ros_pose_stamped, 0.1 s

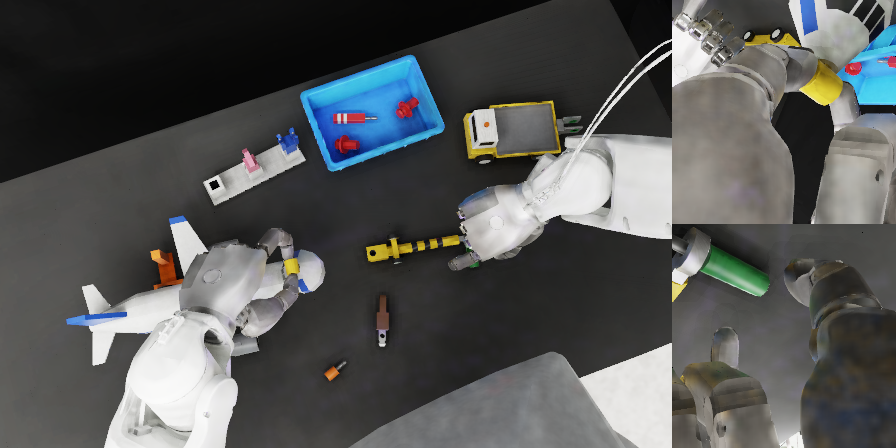R 325 -199 40, -6 1 -100, -21 -98 0, 44, tips -46 -72 198, -42 -124 197, -19 -80 96, 0 -82 92, 20 -87 81. L 380 75 188, -2 -53 -85, 100 -6 1, 14, tips -39 89 192, -39 113 195, -17 78 100, 1 80 93, 21 83 84. Camera 256 60 998, 19 -7 -98, -35 -94 0
right_pose: {position: {x: 0.3249, y: -0.1987, z: 0.0398}, orientation: {x: -0.994, y: 0.104, z: 0.031, w: 0.004}}
right_gripper: {position: 0.0436}
right_thumb: {thumb_x: -0.0465, thumb_y: -0.0724, thumb_z: 0.1979}
right_index: {index_x: -0.0420, index_y: -0.1244, index_z: 0.1973}
right_middle: {middle_x: -0.0192, middle_y: -0.0798, middle_z: 0.0963}
right_ring: {ring_x: 0.0002, ring_y: -0.0821, ring_z: 0.0924}
right_little: {little_x: 0.0200, little_y: -0.0875, little_z: 0.0809}
left_pose: {position: {x: 0.3795, y: 0.0752, z: 0.1875}, orientation: {x: 0.700, y: 0.658, z: -0.199, w: 0.194}}
left_gripper: {position: 0.0141}
left_thumb: {thumb_x: -0.0392, thumb_y: 0.0894, thumb_z: 0.1918}
left_index: {index_x: -0.0392, index_y: 0.1129, index_z: 0.1948}
left_middle: {middle_x: -0.0168, middle_y: 0.0784, middle_z: 0.1001}
left_ring: {ring_x: 0.0011, ring_y: 0.0797, ring_z: 0.0928}
left_little: {little_x: 0.0209, little_y: 0.0825, little_z: 0.0844}

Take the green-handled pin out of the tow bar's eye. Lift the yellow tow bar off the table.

right_pose: {position: {x: 0.3249, y: -0.1987, z: 0.0398}, orientation: {x: -0.994, y: 0.105, z: 0.031, w: 0.003}}
right_gripper: {position: 0.0463}
right_thumb: {thumb_x: -0.0465, thumb_y: -0.0725, thumb_z: 0.1979}
right_index: {index_x: -0.0417, index_y: -0.1237, index_z: 0.1971}
right_little: {little_x: 0.0200, little_y: -0.0875, little_z: 0.0808}
left_pose: {position: {x: 0.3777, y: 0.0629, z: 0.1828}, orientation: {x: 0.704, y: 0.661, z: -0.185, w: 0.184}}
left_gripper: {position: 0.0089}
left_thumb: {thumb_x: -0.0394, thumb_y: 0.0886, thumb_z: 0.1923}
left_index: {index_x: -0.0390, index_y: 0.1123, index_z: 0.1945}
left_middle: {middle_x: -0.0167, middle_y: 0.0784, middle_z: 0.1002}
